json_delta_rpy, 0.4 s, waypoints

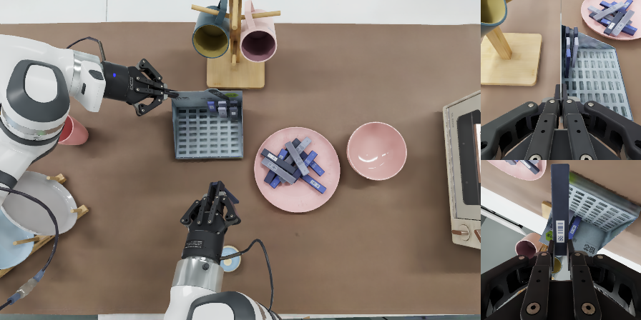R 459 50 165, 86 -14 -49, -10 90 -43, 18. L 683 157 132, 1 -77 -63, -100 -1 0, 3. Camera 439 -1 854, 12 0 -99, -1 -100 0

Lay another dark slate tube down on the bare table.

{"right": {"position": {"x": 10.4, "y": -2.6, "z": -25.9}, "rotation": {"roll": 10.6, "pitch": 26.2, "yaw": -4.5}, "grip": 0.00}, "left": {"position": {"x": -0.9, "y": 2.9, "z": -5.8}, "rotation": {"roll": 0.6, "pitch": 0.4, "yaw": -0.4}, "grip": 0.00}}
